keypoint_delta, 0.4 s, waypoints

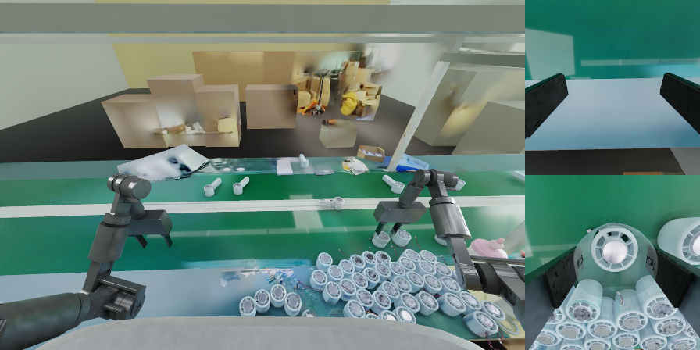R 568 693 518, 0 100 1, 100 0 -2, 62. L -427 645 425, 1 100 1, 100 -1 2, 94. Base. Camera 783, 0 58 81, 100 0 0

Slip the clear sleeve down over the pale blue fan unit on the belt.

R500526500504499501495499501 L500500500499500500499500500 B500500500
